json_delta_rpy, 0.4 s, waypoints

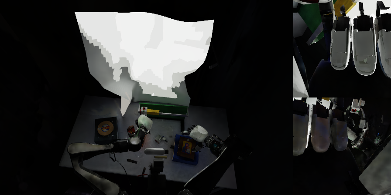R 310 -235 187, -18 70 -69, -83 -49 -28, 96, tips 38 133 71, 41 7 80, 26 76 7, 41 75 -8, 54 72 -21. L 388 62 213, 1 -26 -97, 92 -37 11, 36, tips 45 -101 68, 44 -39 71, 25 -71 7, 30 -78 -18, 50 -69 -22. Camera -93 22 1288, 56 0 -83, -2 -100 -2

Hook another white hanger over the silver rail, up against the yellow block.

{"right": {"position": {"x": 0.0, "y": 0.1, "z": 0.0}}, "left": {"position": {"x": 91.9, "y": -119.5, "z": 47.4}, "rotation": {"roll": -24.0, "pitch": 11.8, "yaw": 6.5}, "grip": 0.00, "thumb": {"thumb_x": -0.1, "thumb_y": -0.7, "thumb_z": 0.1}, "index": {"index_x": 0.0, "index_y": 0.6, "index_z": 0.2}}}
